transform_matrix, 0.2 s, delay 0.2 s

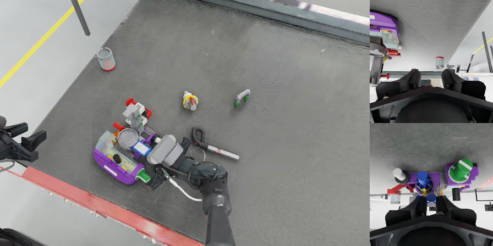R 367 -12 78, 23 84 -50, -96 27 1, 13. L 285 273 173, 81 -4 -58, 4 100 -1, 35. Camera 131 -195 760, 46 17 -87, 35 -94 0
right matrix: -0.143 -0.963 0.228 0.367 -0.474 0.268 0.838 -0.012 -0.869 0.012 -0.495 0.078; gripper: 0.013
left matrix: -0.579 0.039 0.815 0.285 0.017 0.999 -0.036 0.273 -0.815 -0.006 -0.579 0.173; gripper: 0.035

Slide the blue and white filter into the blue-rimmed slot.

right matrix: -0.146 -0.963 0.227 0.371 -0.472 0.269 0.839 -0.002 -0.869 0.016 -0.494 0.079; gripper: 0.000
left matrix: -0.579 0.039 0.815 0.285 0.017 0.999 -0.036 0.273 -0.815 -0.007 -0.579 0.173; gripper: 0.036
